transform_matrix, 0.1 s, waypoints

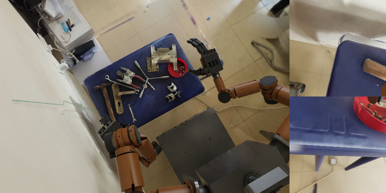R 550 -178 62, 31 59 -75, -78 61 17, 150, tips -94 -46 167, -185 -208 114, -161 -232 110, -37 -90 43, -19 -109 34. L 441 465 85, 17 5 -98, 59 80 14, 76, tips -94 68 154, -121 147 153, -97 166 151, -37 91 42, -18 109 35. Camera 376 268 1474, 9 -5 -99, -49 -87 0
right matrix: -0.552 -0.775 0.307 0.550 -0.527 0.610 0.592 -0.178 -0.646 0.165 -0.746 0.062; gripper: 0.150; thumb: -0.094 -0.046 0.167; index: -0.185 -0.208 0.114; middle: -0.161 -0.232 0.110; ring: -0.037 -0.090 0.043; little: -0.019 -0.109 0.034
left matrix: -0.793 0.586 0.166 0.441 0.601 0.798 0.051 0.465 -0.102 0.140 -0.985 0.085; gripper: 0.076; thumb: -0.094 0.068 0.154; index: -0.121 0.147 0.153; middle: -0.097 0.166 0.151; ring: -0.037 0.091 0.042; little: -0.018 0.109 0.035

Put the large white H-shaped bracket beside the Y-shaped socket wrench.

right matrix: -0.463 -0.871 0.167 0.599 -0.674 0.468 0.572 -0.105 -0.576 0.152 -0.803 0.078; index: -0.185 -0.207 0.114; middle: -0.160 -0.231 0.112; ring: -0.038 -0.091 0.042
left matrix: -0.794 0.584 0.169 0.441 0.598 0.800 0.049 0.466 -0.106 0.140 -0.984 0.085; gripper: 0.075; thumb: -0.094 0.069 0.154; index: -0.122 0.147 0.152; middle: -0.097 0.167 0.150; little: -0.019 0.109 0.034
